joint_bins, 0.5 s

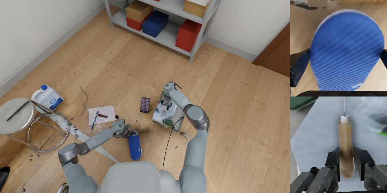R joints 18 69 -90 42 -2 44 -54, 590 -227 206, -9 4 -100, 41 91 0, 21. L joints 19 -54 52 -81 -129 34 -43, 389 63 90, -3 -31 -95, 5 -95 31, 94. Camera 74 -41 1481, 45 -1 -89, -6 -100 -2

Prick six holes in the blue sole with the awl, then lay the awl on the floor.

128 128 128 128 128 128 128 0 123 174 150 81 203 112 211 134
